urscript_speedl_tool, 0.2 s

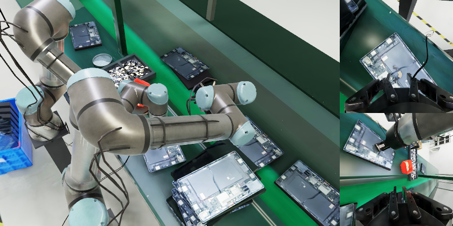R 119 883 803, -45 71 55, -44 -71 55, 22. L -38 1048 705, -1 100 0, -96 -1 29, 56. Camera 1096, 1 77 63, 100 -1 0

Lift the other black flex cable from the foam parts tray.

speedl(in_tool([0.000, 0.000, 0.000, 0.00, 0.00, 0.00]), a=5) # right
rq_move(191) # right
speedl(in_tool([0.000, -0.001, -0.007, 0.00, 0.00, 0.00]), a=5) # left
rq_move(93) # left
